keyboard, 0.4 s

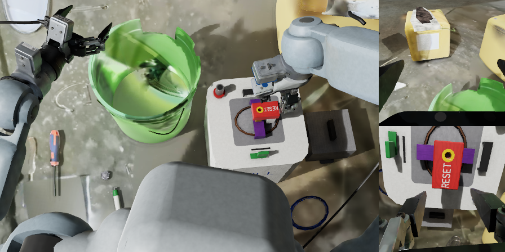R 217 1078 431, 0 100 2, -24 -2 97, 54. L -219 931 583, 41 30 86, 90 0 -44, 101. Camera 1450, 0 95 32, 100 0 0

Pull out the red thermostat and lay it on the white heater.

R> a16 r2 s3 e4 j1
